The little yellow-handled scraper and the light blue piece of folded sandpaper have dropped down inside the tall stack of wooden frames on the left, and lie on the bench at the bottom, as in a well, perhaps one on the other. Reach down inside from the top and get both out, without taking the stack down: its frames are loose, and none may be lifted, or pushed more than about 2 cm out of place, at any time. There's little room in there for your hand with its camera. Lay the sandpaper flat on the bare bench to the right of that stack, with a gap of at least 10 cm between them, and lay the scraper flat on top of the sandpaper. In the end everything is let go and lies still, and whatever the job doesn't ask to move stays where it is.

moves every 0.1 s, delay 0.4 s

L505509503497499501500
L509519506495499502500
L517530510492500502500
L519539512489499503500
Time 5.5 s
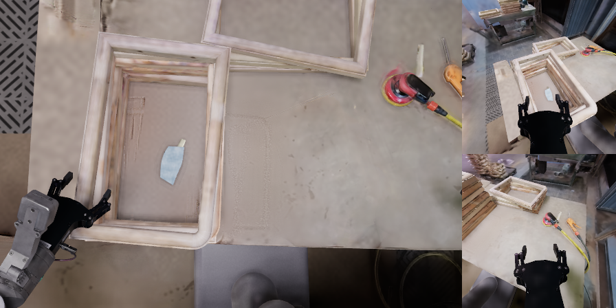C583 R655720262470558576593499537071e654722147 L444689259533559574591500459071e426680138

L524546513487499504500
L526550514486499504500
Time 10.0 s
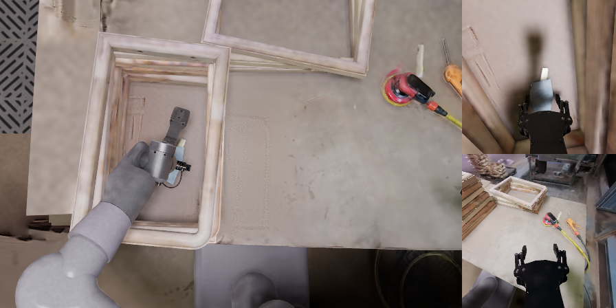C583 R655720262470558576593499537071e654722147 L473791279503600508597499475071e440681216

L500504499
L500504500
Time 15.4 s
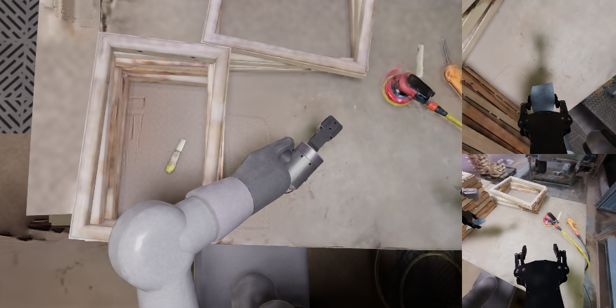C583 R655720262470558576593499537071e654722147 L554766274510599510574499432058e488659237

L507532494
L503523499
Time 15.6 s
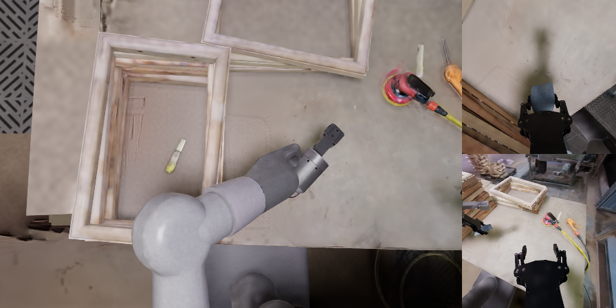C583 R655720262470558576593499537071e654722147 L557777273507599509574501432058e492668239

L502518498e496530497
L502511500e492528497
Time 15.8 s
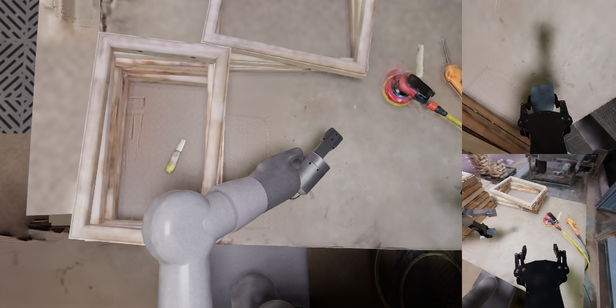C583 R655720262470558576593499537071e654722147 L559785270506600506574499433058e494677239

L502508498
L501502501500500500514
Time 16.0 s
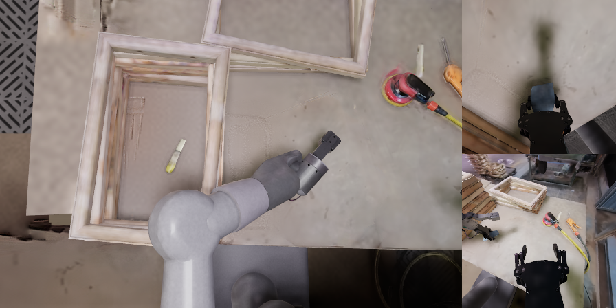C583 R655720262470558576593499537071e654722147 L559790270507600506575499434058e495682239

L500500501500500500514
L500500500500500500512
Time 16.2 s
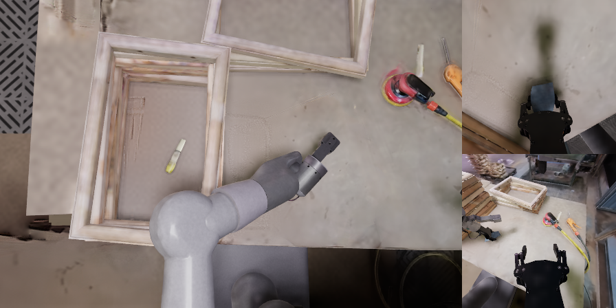C583 R655720262470558576593499537071e654722147 L560793270506600506575499433058e494686239

hold
hold
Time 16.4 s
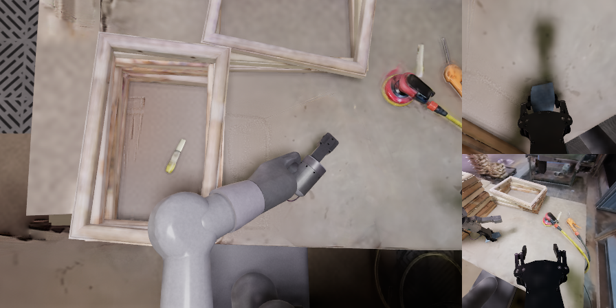C583 R655720262470558576593499537071e654722147 L560794270507600506575499434059e494688238

hold
hold
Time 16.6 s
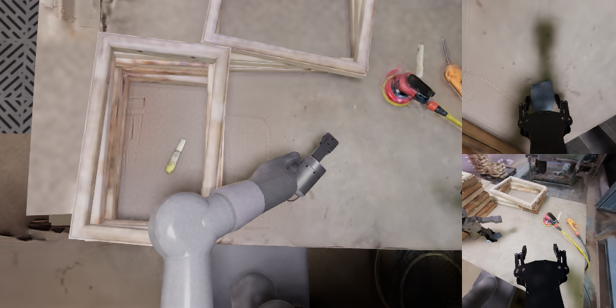C583 R655720262470558576593499537071e654722147 L560794270507600506575499433070e494688238

hold
hold
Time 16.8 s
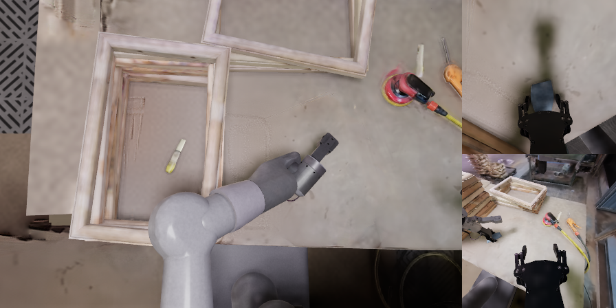C583 R655720262470558576593499537071e654722147 L560794270507600506575499433070e493688238

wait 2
L500488500
L500477500
L496463504501500499470
L492455506501501499470e476483501
L485447510503501498480e468479499
L483444509502500496500
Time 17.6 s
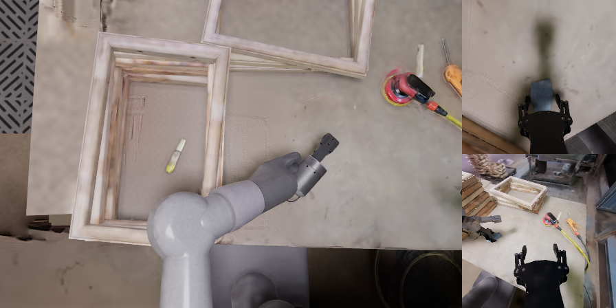C583 R655720262470558576593499537071e654722147 L560790270507600506575499434070e492685239

L477442512503500497500
L476443513504500497500
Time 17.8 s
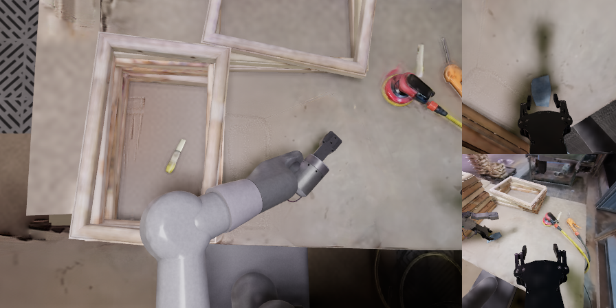C583 R655720262470558576593499537071e654722147 L558781271506600506574499433044e488681239

L473444512505500497500
L472445511505500497500e470459484
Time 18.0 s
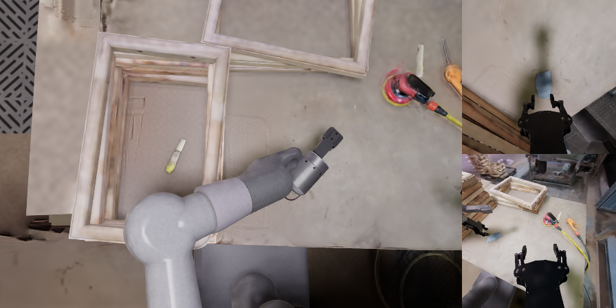C583 R655720262470558576593499537071e654722147 L554770272509599507574498433041e481676238

L470446511504499497500e472458480
L467447512505498498500
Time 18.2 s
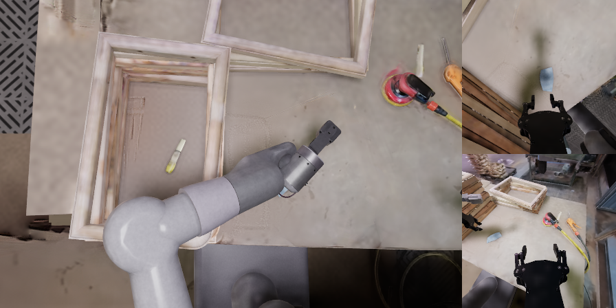C583 R655720262470558576593499537071e654722147 L549758274511599509574498433041e474670236

L464450511505497498500
L464451509504497497500e473469472
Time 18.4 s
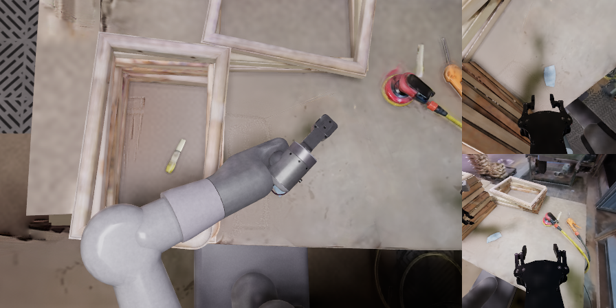C583 R655720262470558576593499537071e654722147 L544747276514598512574498433041e467662233

L459455509504495497500e473471468
L452459510505494499500
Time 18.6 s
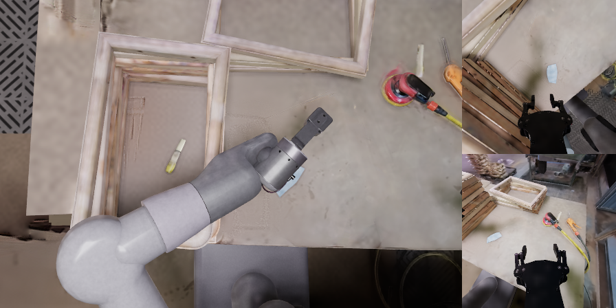C583 R655720262470558576593499537071e654722147 L537737278515598515575499434041e461655229

L447470509504494498500
L445478508503493497500
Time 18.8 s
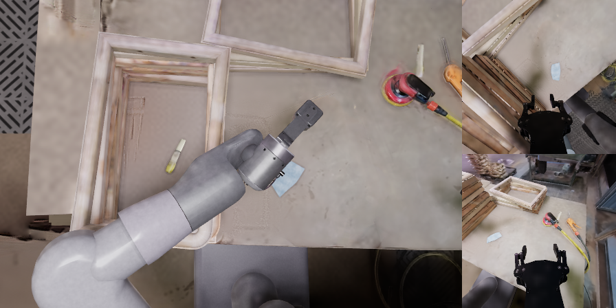C583 R655720262470558576593499537071e654722147 L530727279518597517576498435041e456650223

L443492507501492498500e475497469
L441501506501492499500e479497471
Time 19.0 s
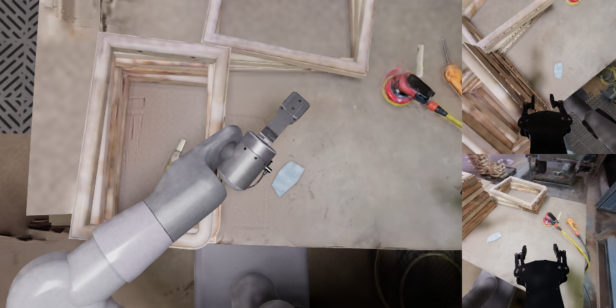C583 R655720262470558576593499537071e654722147 L520719281517596521579500438041e449646217

L443516505500492499500
L447527504498492499500
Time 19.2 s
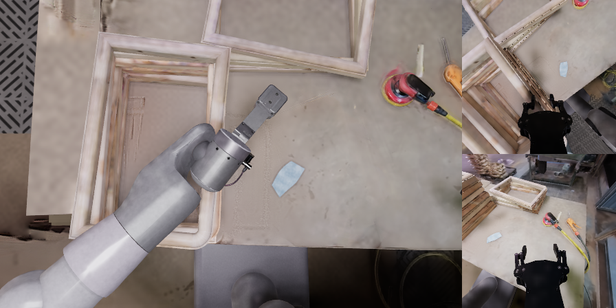C583 R655720262470558576593499537071e654722147 L508714283518595524581500442041e443646211

L459543500495493500500e492511495
L467551499494494501500e498507502
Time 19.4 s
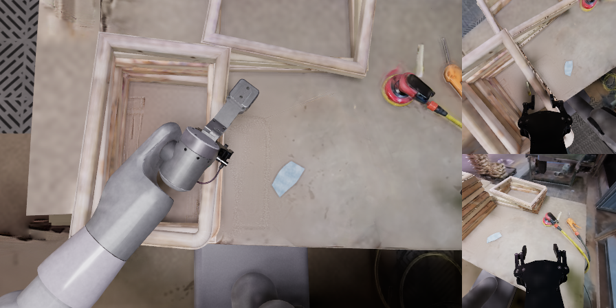C583 R655720262470558576593499537071e654722147 L496715284517595526584500446041e438647205

L476556498493496502500
L483560497493497502500
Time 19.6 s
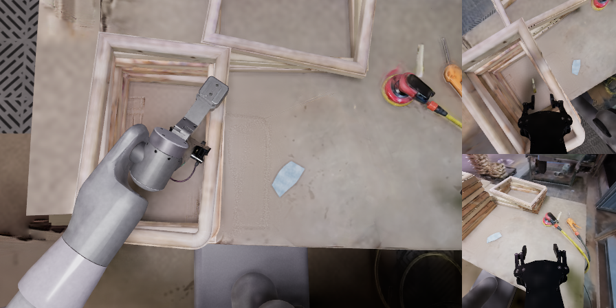C583 R655720262470558576593499537071e654722147 L485719285516595527587499450041e435649202

L491563495493498503500
L494563495493498503500
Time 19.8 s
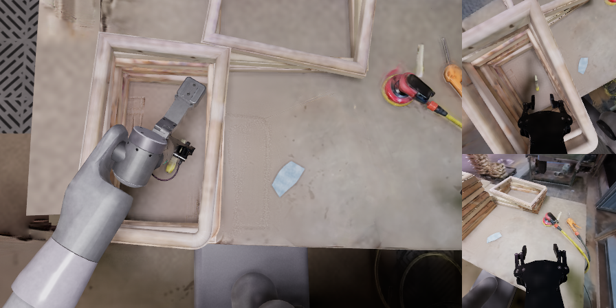C583 R655720262470558576593499537071e654722147 L478729285514596524589498454041e434652202

L498563495493499503500
L500564495494500503500
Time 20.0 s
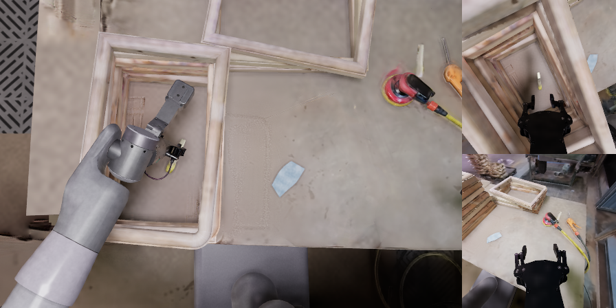C583 R655720262470558576593499537071e654722147 L474741286513597520590497457041e435654205

L504557495495501503500
L505551494496501503500
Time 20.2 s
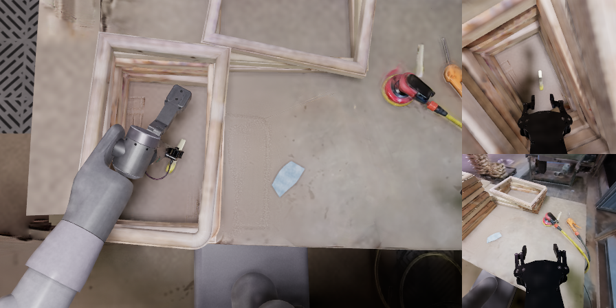C583 R655720262470558576593499537071e654722147 L473753285510598516591497458041e437658209

L505540496497500502500e509526512
L504533496e506525508
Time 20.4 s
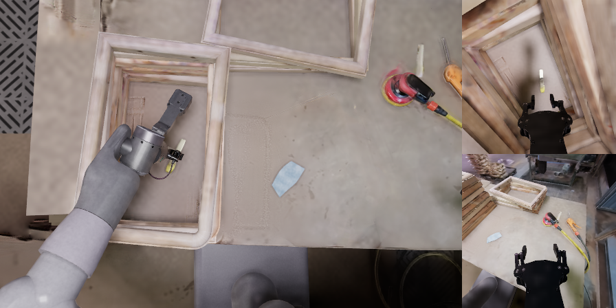C583 R655720262470558576593499537071e654722147 L473766285508599512591497458041e440662214

L503522498499500501500
L503514499
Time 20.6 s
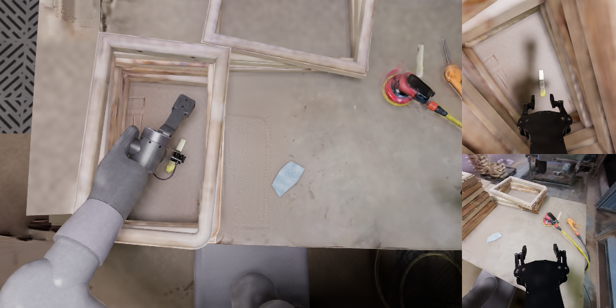C583 R655720262470558576593499537071e654722147 L474776284506599510591498458041e442667218

L502506501
L501502500
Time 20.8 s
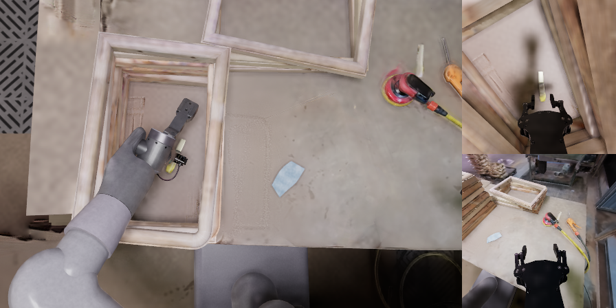C583 R655720262470558576593499537071e654722147 L475783283506600508591498458041e444671220

hold
hold
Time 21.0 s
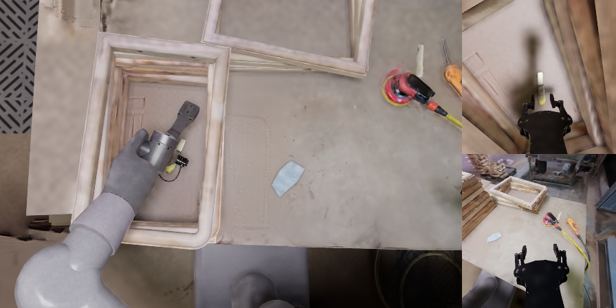C583 R655720262470558576593499537071e654722147 L475786283505600508591499458041e444673221

L500502500
L500504499
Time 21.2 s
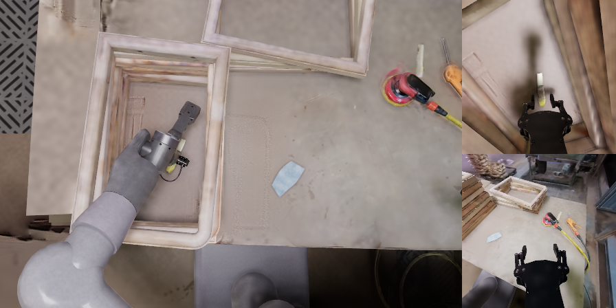C583 R655720262470558576593499537071e654722147 L475786283505600508591499458041e445673221

L499505498
L499505497
L499504498
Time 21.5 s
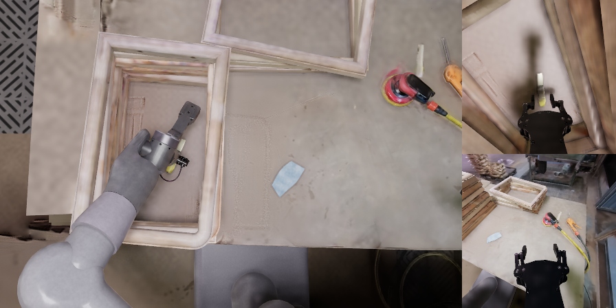C583 R655720262470558576593499537071e654722147 L475786283505600508591499458041e445674221

L498505497
L498505497
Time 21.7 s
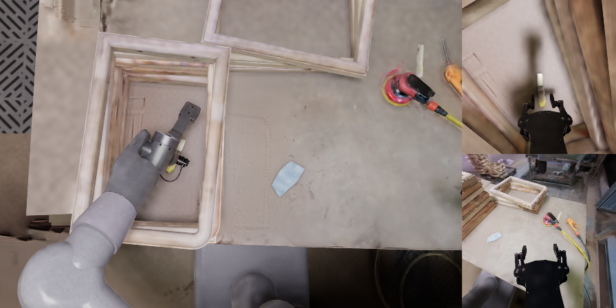C583 R655720262470558576593499537071e654722147 L475787283505600508591499458041e445674221

L498506497
L498506497e497508497
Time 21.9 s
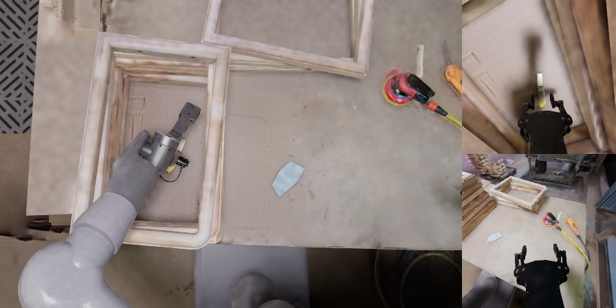C583 R655720262470558576593499537071e654722147 L475788282505600508591499458041e445674221

L498505498e497507497
L499504498
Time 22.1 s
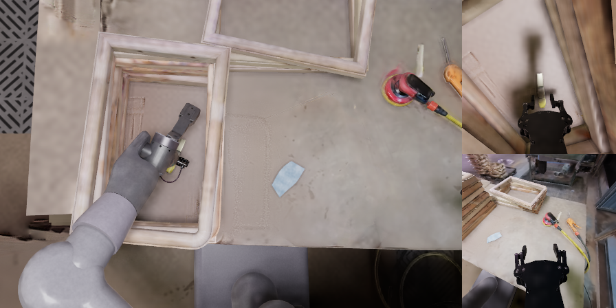C583 R655720262470558576593499537071e654722147 L475789282505600508591499458041e445675221

L500504499
L500505500
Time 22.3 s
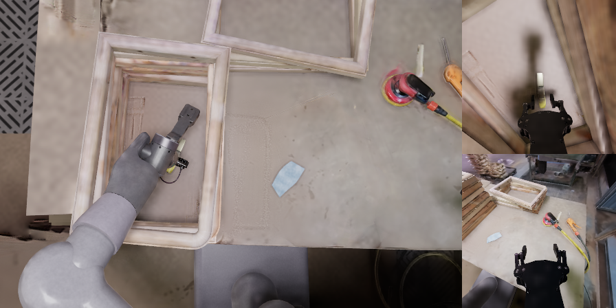C583 R655720262470558576593499537071e654722147 L475790282505600508590499457041e444676221

L500506501
L501506500
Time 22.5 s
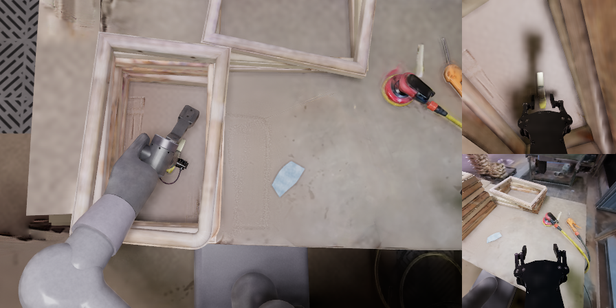C583 R655720262470558576593499537071e654722147 L474790281505600508591499458041e444677220

L501506499
L500504500
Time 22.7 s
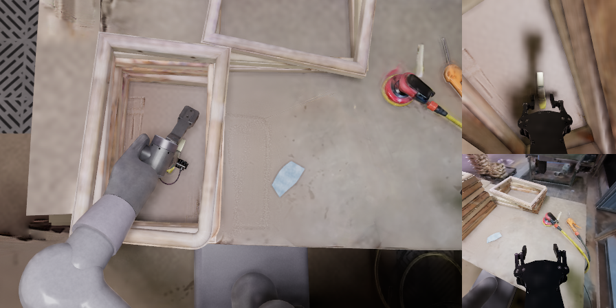C583 R655720262470558576593499537071e654722147 L474791281505600508591499458041e444677220

L500504500
L501505500
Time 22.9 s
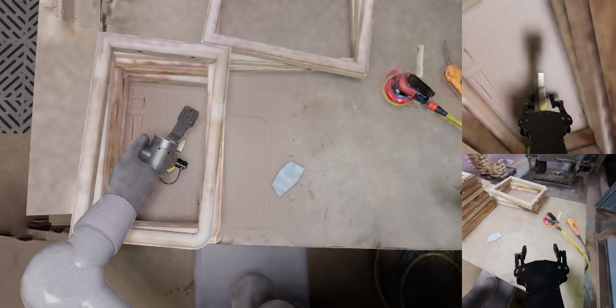C583 R655720262470558576593499537071e654722147 L474792281505600508591499458041e444678221

L501504499499501500460
L500500500500500500460
